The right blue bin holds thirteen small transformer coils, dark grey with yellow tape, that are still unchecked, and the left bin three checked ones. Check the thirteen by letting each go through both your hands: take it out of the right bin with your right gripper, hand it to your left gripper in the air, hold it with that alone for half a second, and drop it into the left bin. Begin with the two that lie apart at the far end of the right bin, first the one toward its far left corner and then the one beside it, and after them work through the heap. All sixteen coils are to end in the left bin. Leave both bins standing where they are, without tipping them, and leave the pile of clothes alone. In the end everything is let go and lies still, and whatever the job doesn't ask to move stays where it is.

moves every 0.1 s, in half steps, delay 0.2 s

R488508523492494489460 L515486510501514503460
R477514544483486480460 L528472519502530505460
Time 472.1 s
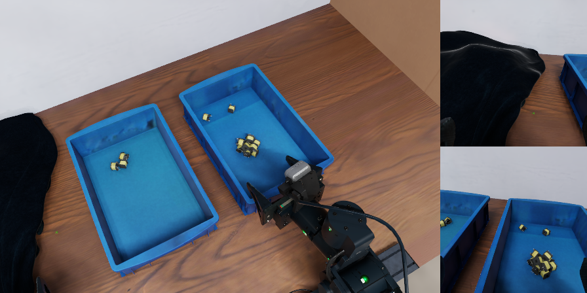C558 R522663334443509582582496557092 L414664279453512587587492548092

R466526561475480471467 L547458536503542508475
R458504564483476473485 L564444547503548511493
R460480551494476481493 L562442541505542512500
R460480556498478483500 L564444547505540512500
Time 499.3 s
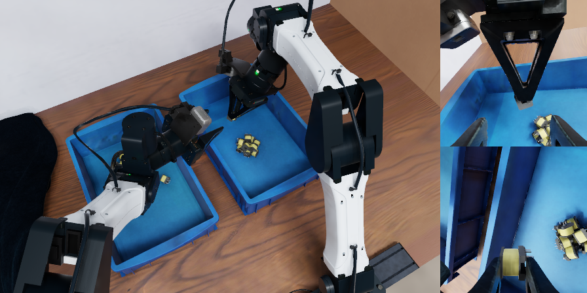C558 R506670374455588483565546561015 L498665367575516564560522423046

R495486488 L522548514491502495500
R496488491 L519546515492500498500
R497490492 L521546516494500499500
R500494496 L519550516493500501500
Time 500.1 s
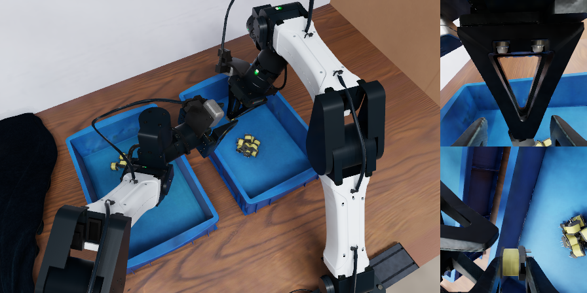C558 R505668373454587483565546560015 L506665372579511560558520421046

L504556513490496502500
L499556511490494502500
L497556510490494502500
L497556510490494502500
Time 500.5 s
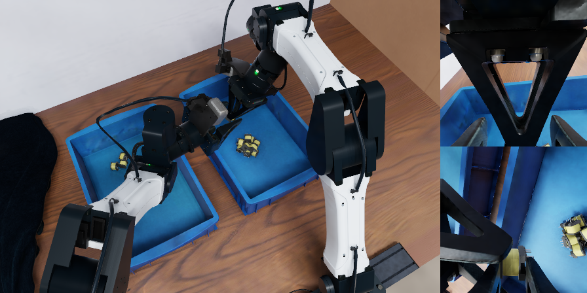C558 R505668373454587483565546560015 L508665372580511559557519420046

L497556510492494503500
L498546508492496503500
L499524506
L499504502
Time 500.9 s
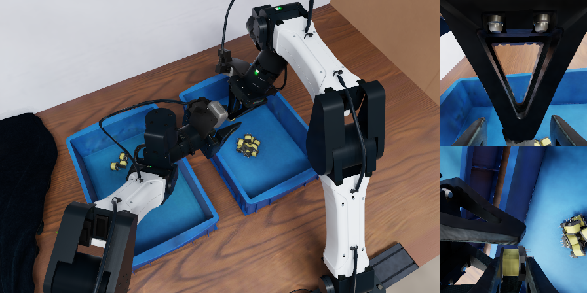C558 R505668373454587483565546560015 L507670373579513560558517420046

hold
hold
hold
L500498500500500500464
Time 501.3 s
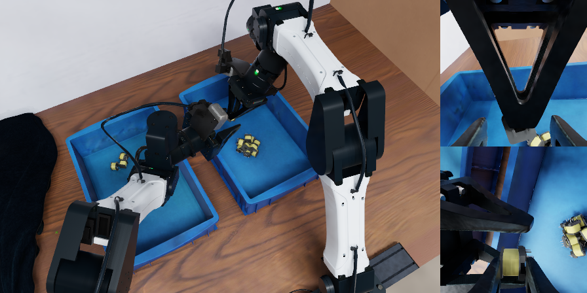C558 R505668373454587483565546560015 L507672373578514561559516421046

L500498500500500500464
L500498500500500500483
hold
hold
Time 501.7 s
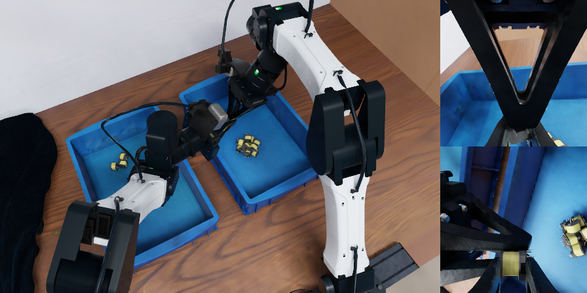C558 R505668373454587483565546560015 L507672373578514561559516421014

hold
L500498500500500500506
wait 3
R500498500500500500516
R500498500500500500516 L500500500
R507488504500502500510 L493506501
R514480507 L484514501
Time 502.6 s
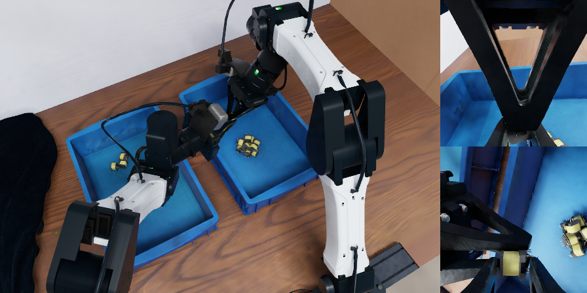C558 R505668373454587482565546560025 L507672373578515561559516421014

R527486518514490498500 L464512483498494508500
R535496532529478497500 L446512465492490516500
R544516528535472493500 L423502453489488521500
R550530521536470492500 L408460457500486522500
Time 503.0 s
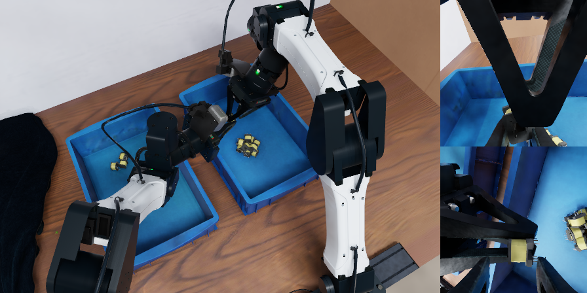C558 R506667371455587481564547561030 L507675372578518560559514420014

R545528508530474491500 L416438467510488519500
R543530504528474490500 L416448466509490518500
R541532503531472489500 L415472460503490520500
R538532501528474490500 L417484461499490520500
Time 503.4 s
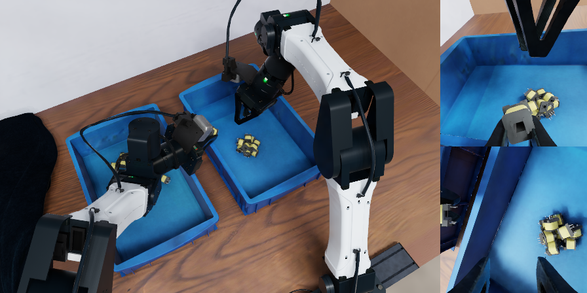C558 R511672373458590488556536575030 L495675365571530563562514423014

R537534499528474490500 L411488467501490521500
R537536499529474488500 L410490469502490522500
R534534500526476489500 L415494472503492520500
R530534500527474487500 L418512475501492519500
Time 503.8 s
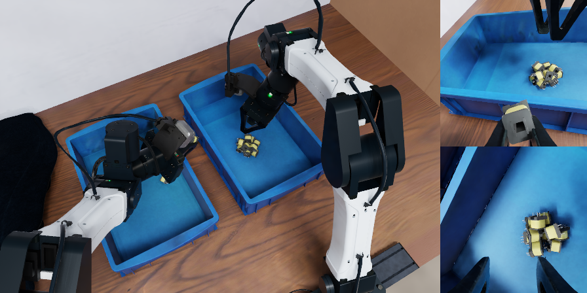C558 R514679372462592495546524585030 L484675359565540564564516425014

R526536502529474488500 L422526477501492521500
R522534500526474489500 L428532478499492520500
R518530500518482491500 L438542481498492521500
R514524503511490492500 L449544485499492520500
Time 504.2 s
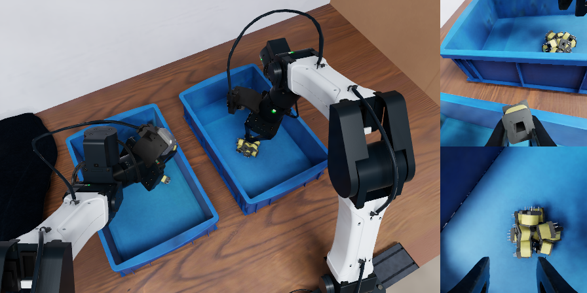C558 R517686371465594503536511593030 L472680357558548566566519428014

R512520506507494495500 L457550487497492519500
R511512508506498497500 L464548486494494515500
R510508507506498497500 L470552489494494512500
R510504507 L475558487492494511500
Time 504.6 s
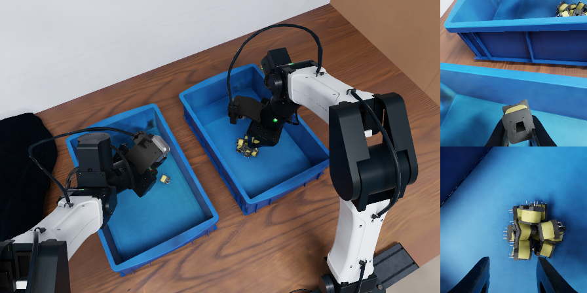C558 R518690370467594505531506595030 L467684356551553567567525430014

R509500509 L479560484490494511500
R509500509 L483554485491494509500
R511500510 L487548486493496510500
R508500506 L489548486492498507500
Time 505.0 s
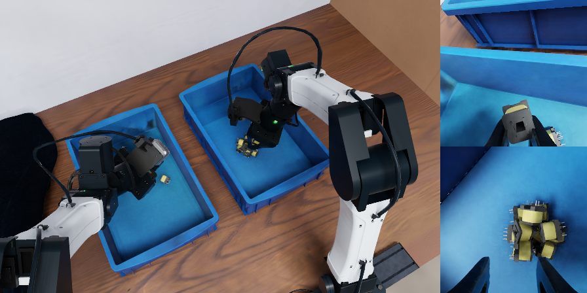C558 R518691370467594505531505595030 L465689356547557568567527431014

R505500503 L492546485492498507500
R504498502 L492546485492498507500
L494540486495498506500
L497534485495500504500
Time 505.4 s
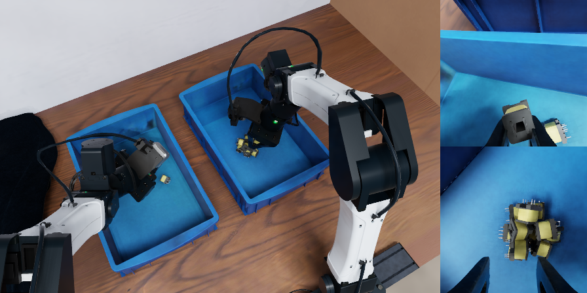C558 R519691370468595507530504595030 L463692356543559568568528432014

L499530484
L499526484
L499526484
L499526484
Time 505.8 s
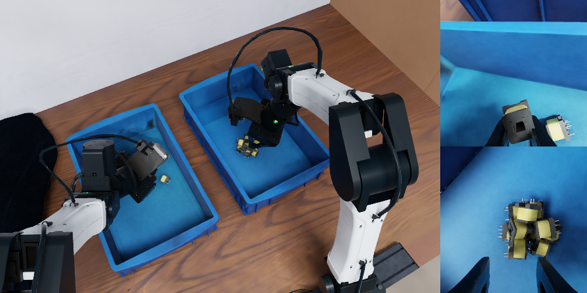C558 R519691370468595507530503595030 L462694356542560568568528433014

L500520487
L501512494
L501504498
hold
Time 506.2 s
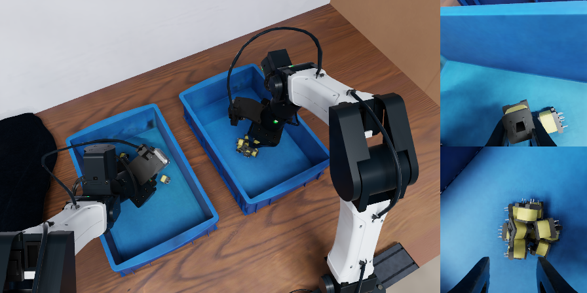C558 R519691370468595507530503595030 L462696354542562567568528432014

hold
hold
R504516500498502499500 L501500498498500499519
R507530499496502500500 L501500498498500499519
R508534497494502499500 L500500500500500500511
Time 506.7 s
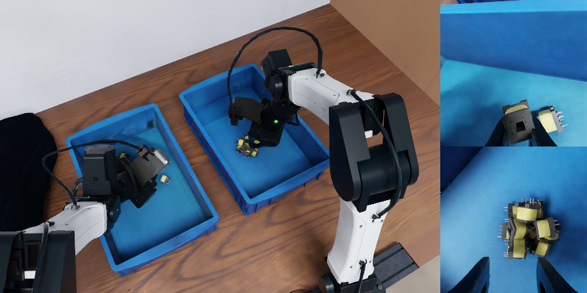C558 R519691371468594507530503595030 L462697354542562567568528432018

R506540497494500499500
R503544495494500499500
R501548489492498498500
R501550489490498497500
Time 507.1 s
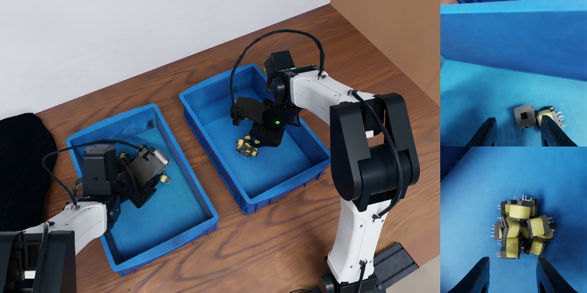C558 R520693372468594510531501595030 L462697354542562567568528432032

R501550489490498497500
R499538493492500498500
R500526496494500499500
R499522497494500499500
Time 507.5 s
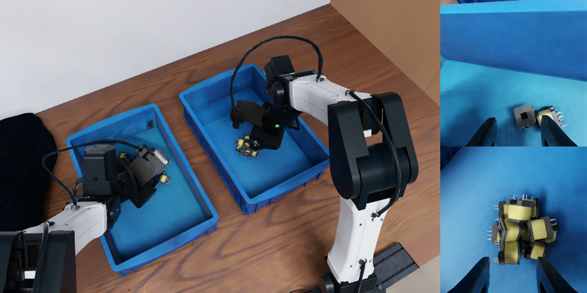C558 R520696372468594510531501595030 L462697354542562567568528432032

R499522497494500499500
R499522497494500499500
R499522497494500499500
R499522497494500499500
R499522497494500499500
R499520497494500499500
R498514499
R497504501
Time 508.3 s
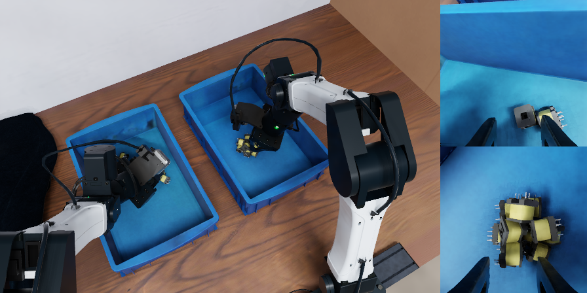C558 R520697371468594508531502595030 L462697354542562567568528432032

hold
R498498504
R498498504
R498498504
R498496504
R498496504
R498496504
R498496504
hold
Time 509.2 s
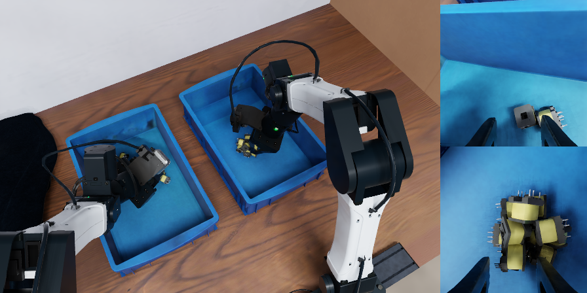C558 R520699371468595507531503595030 L462697354542562567568528432032

hold
hold
hold
R499500497500498500479 L500500500500500500514
R498500499500498500479 L500500500500500500514
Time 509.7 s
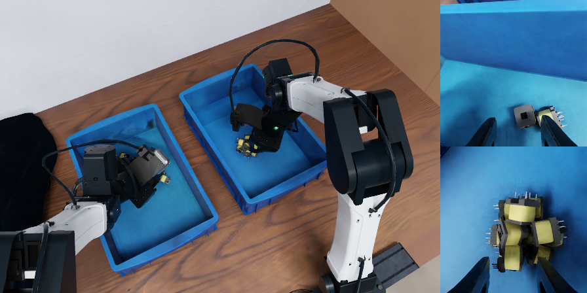C558 R520698372468595507531503595030 L462697354542562567568528432032

R498500499500500500490 L500500500500500500507
hold
hold
hold
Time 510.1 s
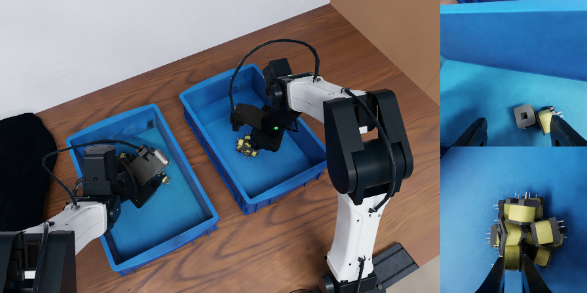C558 R520698372468595507531503595009 L462697354542562567568528432046

R506480497489510503500 L504468500505504491500
R512462495478522507500 L508434502510508480500
R506434501475530509500 L529406504515514472500
R501420507472536510500 L552378509519518467500
R473414509471538512500 L570360516525518466500
R452416511471540512500 L586354525526518464500
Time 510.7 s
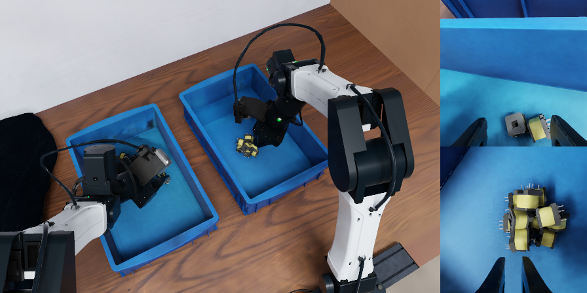C558 R521691370467594498538515591009 L466694353549559565566524429046

R444430509471538512500 L597370530525518466500
R441444505472536510500 L597388530522516466500
R445458501475530509500 L580410528517514471500
R448460500475530509500 L574438532510512472500
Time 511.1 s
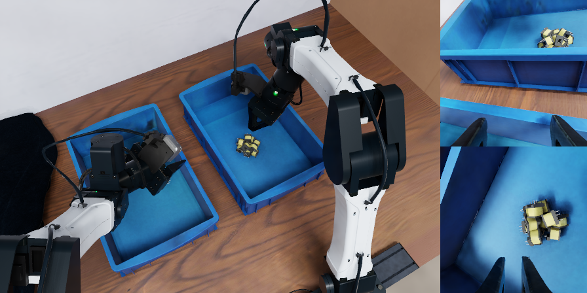C558 R516677372462592491553530579009 L478680357562543566564522426046

R448460500473530509500 L575464539508512472500
R452462502476528508500 L571480537504510475500
R466478500484520505500 L567486535504512475500
R479492498491512504500 L558482537508510477500
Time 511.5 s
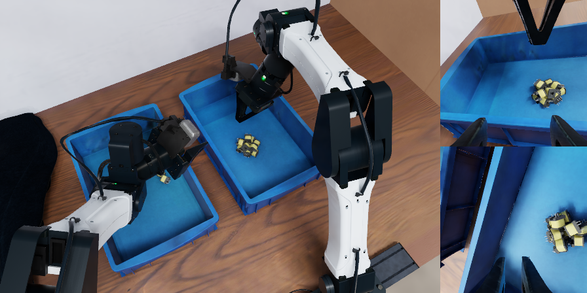C558 R509670373457589485562542567009 L490672362570528565562522424046

R488498496493506501500 L547482536507510479500
R491500495 L541486530503508481500
R493502496 L526482520502506488500
R491502495 L522480518502504492500
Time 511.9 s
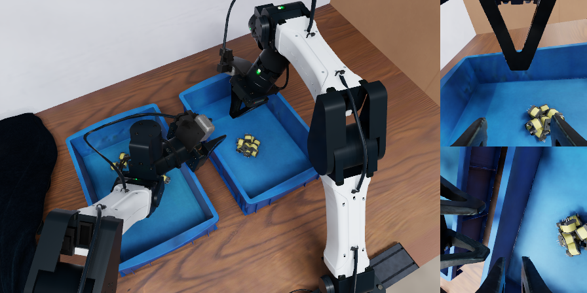C558 R506668373454587483565546561009 L500673368576519563560519422046

R493502496 L519478519504502493500
R496502498 L521480520503502495500
R498502499 L519486519
R500500500 L517484520
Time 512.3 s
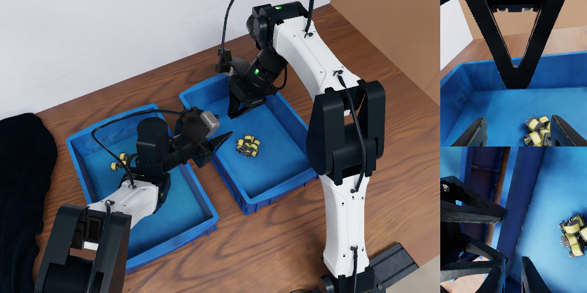C558 R505668373454587483565546560009 L503673370577516561559517421046

L514484521
L514486521
L510488519
L505488516
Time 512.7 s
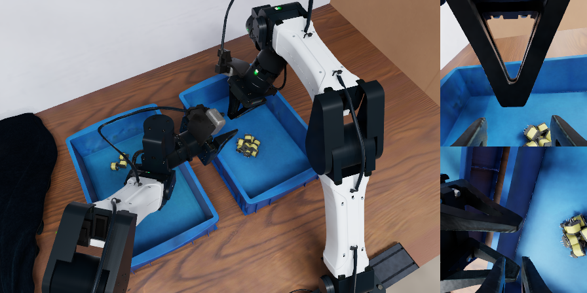C558 R505668373454587482565546560009 L506673371578516560558517420046

L500488513
L498486512
L498484512
L499488511
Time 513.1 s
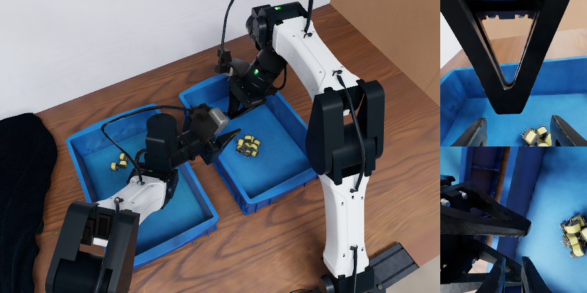C558 R505668373454587482565546560009 L507673372579515559557517420046

L498494508
L498498504
hold
hold
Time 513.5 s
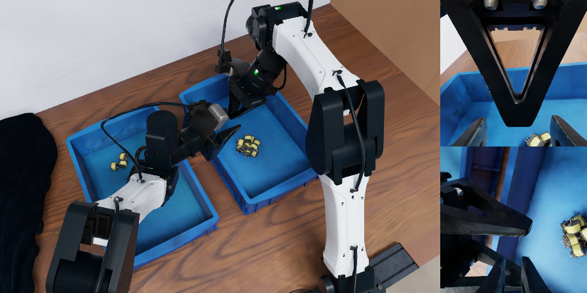C558 R505668373454587482565546560009 L507672373578514560558517420046

hold
R500498500502500501521 L474496484
R500498500502500501521 L451492468
R501498498500500500511 L453490464
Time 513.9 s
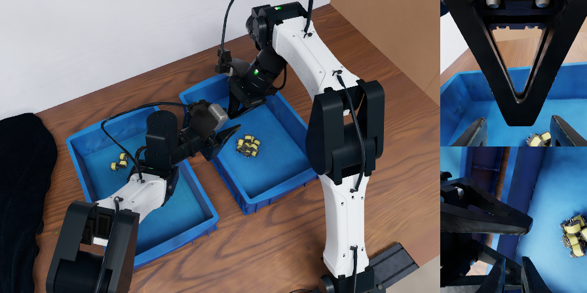C558 R505668373454587482565546560014 L507672373578514561559516421046

L439458457505500498500
L435424451513502498500
L437418443514504498500
R509508500505492494500 L437420440514506498500
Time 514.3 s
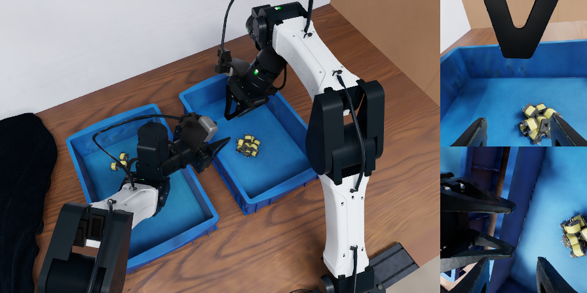C558 R505668373454587482565546560030 L500678368576519562561512421046

R516516499509482487500 L435430435512506499500
R521522499511478483500 L443438436511506501500
R531532500515472476500 L444436435511508501500
R540542501515468472500 L443432432513508500500
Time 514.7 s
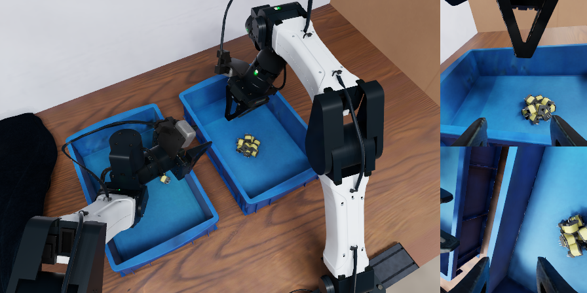C558 R505668373456588483564544563030 L490671361576518563562512422046

R538542500511472474500 L454440442512508499500
R543554495512470472500 L472454458511508501500
R547562497514466469500 L491464470511508501500
R552564495517460464500 L498472474508508502500
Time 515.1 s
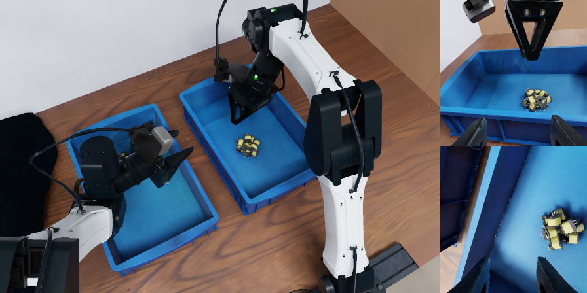C558 R509672373467593484559534573030 L481666354576516563562513423046

R551554497518460465500 L497472476508506502500
R542536497515468472500 L495470479508506502500
R538526497514472473500 L495472479508506502500
R531520500515474476500 L497474485508504502500
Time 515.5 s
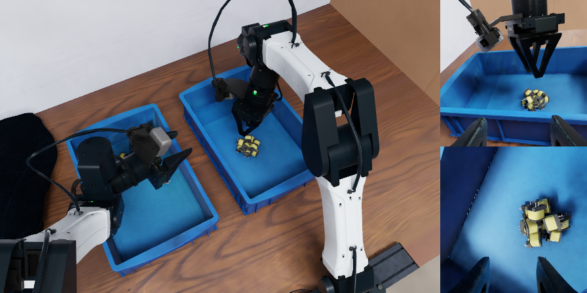C558 R514683372483597485550521584030 L481665353577516562561513422046

R530518500514474478500 L498488490
R528510499515478481500 L498498495
R523506499512486486500
R519504499508490489500
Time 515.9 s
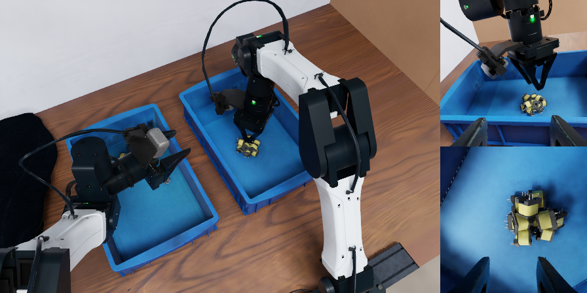C558 R517688372493599488541513590030 L481661351578514561559516421046

R516504499506494492500
R513506500505496494500
R513508498505496496500
R513504498505496496500
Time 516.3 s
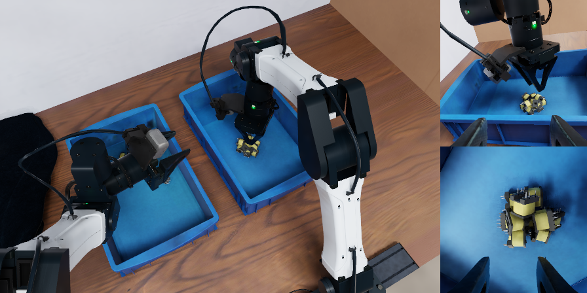C558 R518691372497600491538510592030 L481662351578514561559516421046

R513500496503496495500
R513494498503496495500
R513494498505498496500
R512494499505498496500
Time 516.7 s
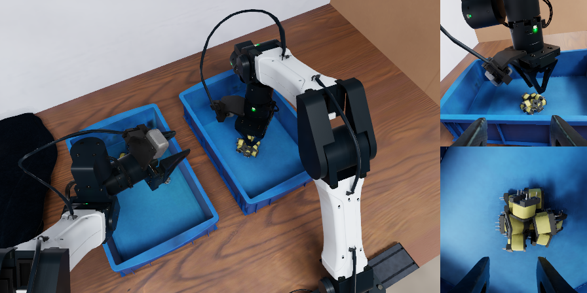C558 R518692372497600491538510592030 L481662351578514561559516421046

R513494498505498496500
R509492500505498496500
R506492501
R504494502
hold
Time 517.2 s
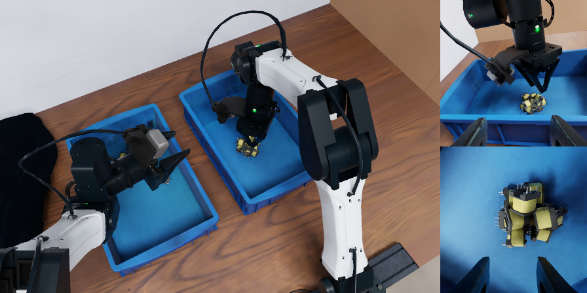C558 R519692371499600492537508592030 L481662351578514561559516421046

hold
hold
hold
R500498518503492506494
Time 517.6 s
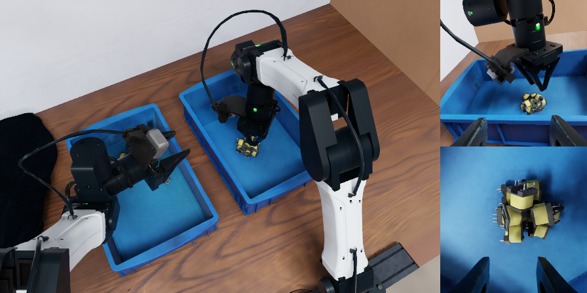C558 R519691372500600493537507593030 L481662351578514561559516421046

R499494538510484512494
R495496545511476513500
R492498545513472514500
R495516536510470512500
R497534519503468511500
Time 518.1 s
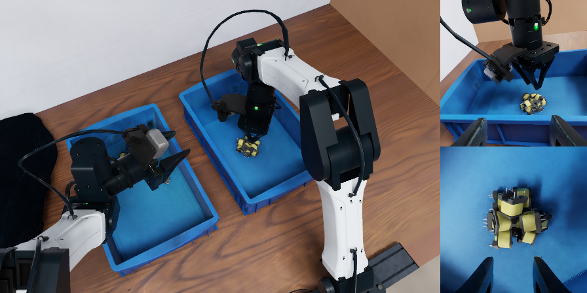C558 R519691375497600498528503596025 L481662351578514561559516421046

R503548504496476507500
R506558492491486504500
R505548494492494503500
R505548494490498502500
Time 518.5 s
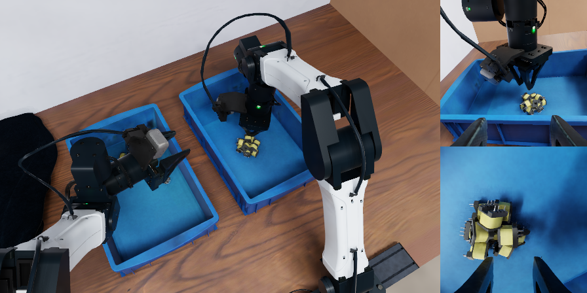C558 R518693379493600504514497599025 L481662351578514561559516421046

R505550494490502502500
R506554492488502501500
R507554490487502502500
R506550492487502502500
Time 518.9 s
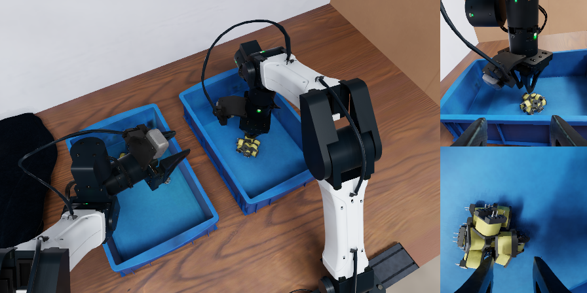C558 R518696379492600505511496599025 L481662351578514561559516421046

R499538493491500500500
R494528495493498496500
R494526495493498496500
R498526495493500496500
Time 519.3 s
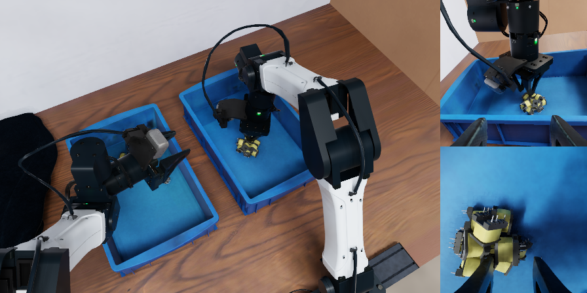C558 R518698379492600505511496599025 L481662351578514561559516421046

R498526495492500498500
R500526496492500498500
R500526496492500498500
R500526496492500498500
R499522497494500499500
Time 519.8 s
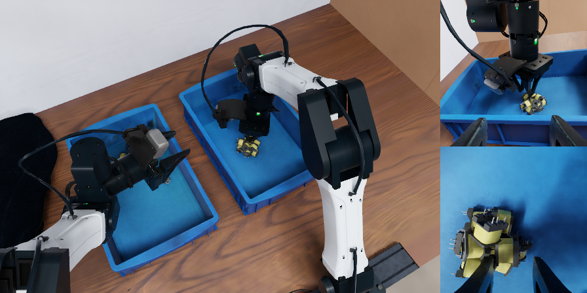C558 R518698379492600505511496599025 L481662351578514561559516421046

R497514501
R496504503
R498498504
R498498504
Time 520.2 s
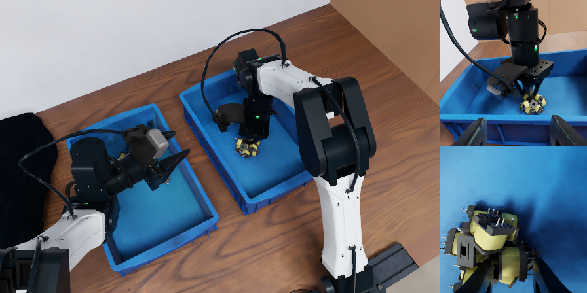C558 R518701378494600502511499599025 L481662351578514561559516421046

R497498505
R498498504
hold
hold
